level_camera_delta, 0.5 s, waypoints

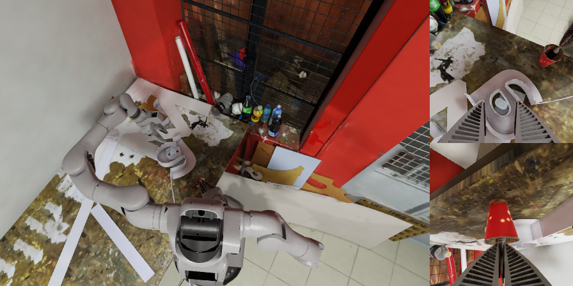R -62 1362 484, -44 53 72, -87 -7 -49, 5. L -266 1239 705, 42 91 -1, -3 0 -100, 49. Camera 1529, 1 88 47, 100 -1 0

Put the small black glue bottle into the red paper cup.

R498502498499500501515 L500500500500500500501
